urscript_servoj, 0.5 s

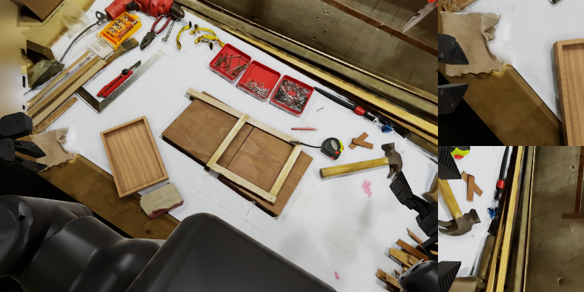R joints 5 -14 -22 -139 12 75 48, 477 -354 135, 78 19 -59, 23 -97 0, 108. L joints 85 22 72 -130 -4 21 -74, 15 561 78, 2 -1 -100, -68 -73 0, 28. Camera 132 38 771, 24 14 -96, 50 -87 0
servoj([0.0807, -0.2431, -0.3794, -2.4287, 0.2011, 1.3021, 0.8320]) # right
rq_move(0) # right
servoj([1.4894, 0.3919, 1.2496, -2.2665, -0.0730, 0.3713, -1.2944]) # left
rq_move(188) # left

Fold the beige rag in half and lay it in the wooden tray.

servoj([1.5006, 0.3934, 1.2366, -2.2503, -0.0902, 0.3522, -1.2848]) # left
